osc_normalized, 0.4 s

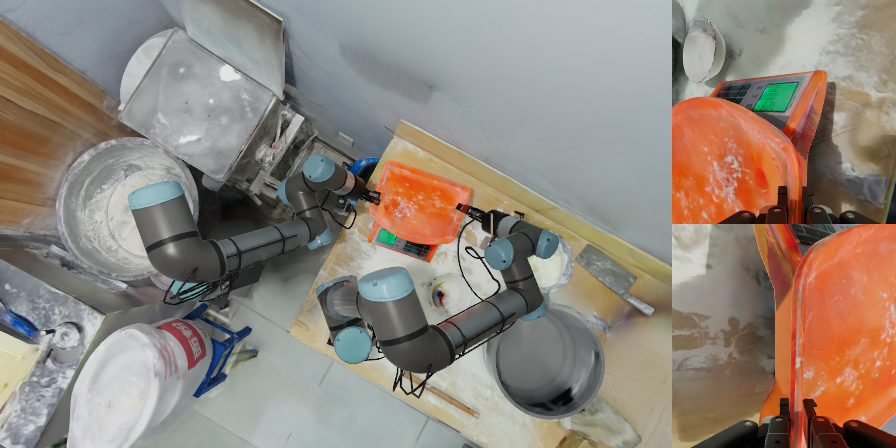R 529 -454 160, 23 60 -76, -4 79 61, 13. L 451 -179 162, 4 -61 -79, -4 79 -61, 13. Camera 232 -125 1458, 8 3 -100, 35 -94 0

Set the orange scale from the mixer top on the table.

[-0.004, -0.010, -0.016, 0.000, -0.001, -0.004, 1.00, 0.003, -0.014, -0.019, 0.000, 0.000, 0.000, 0.99]
